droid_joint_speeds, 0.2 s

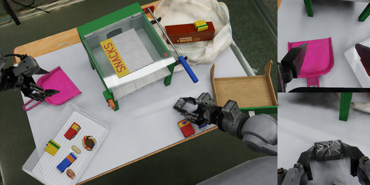R joints -95 31 20 116 41 -9 2, 384 -218 22, 70 41 -58, 51 -86 0, 43. L joints -10 -40 45 -77 -33 23 62, 558 157 154, 10 -60 -79, -98 -18 1, 76. Camera 107 48 979, 36 -14 -92, -37 -93 0

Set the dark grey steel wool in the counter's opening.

[-0.03, -0.03, 0.05, 0.04, 0.03, -0.03, 0.00, 0.65, -0.12, -0.11, -0.02, -0.20, -0.02, 0.27, -0.01, 0.05]
